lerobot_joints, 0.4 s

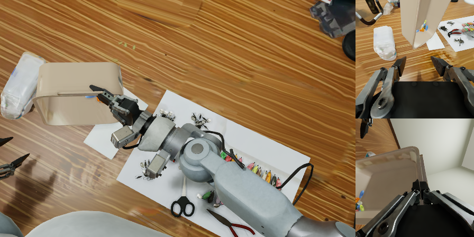R joints -35 75 -51 75 -51 12 25, 348 291 313, 26 96 8, 18 -13 97, 3. L joints 113 -65 -64 -80 -18 -16 50, 178 472 136, 73 -30 -61, -38 -92 0, 65. Camera 112 4 1196, 25 9 -96, 33 -94 0
{"right_j1.pos": -35.2, "right_j2.pos": 75.0, "right_j3.pos": -51.2, "right_j4.pos": 75.5, "right_j5.pos": -51.4, "right_j6.pos": 12.5, "right_j7.pos": 24.6, "right_grip.pos": 3, "left_j1.pos": 113.0, "left_j2.pos": -65.2, "left_j3.pos": -64.2, "left_j4.pos": -80.2, "left_j5.pos": -17.6, "left_j6.pos": -16.2, "left_j7.pos": 50.4, "left_grip.pos": 64}

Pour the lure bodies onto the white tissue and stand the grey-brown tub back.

{"right_j1.pos": -38.4, "right_j2.pos": 73.3, "right_j3.pos": -54.0, "right_j4.pos": 74.4, "right_j5.pos": -61.1, "right_j6.pos": 8.7, "right_j7.pos": 36.7, "right_grip.pos": 0, "left_j1.pos": 113.0, "left_j2.pos": -65.2, "left_j3.pos": -64.2, "left_j4.pos": -80.2, "left_j5.pos": -17.6, "left_j6.pos": -16.2, "left_j7.pos": 50.4, "left_grip.pos": 64}
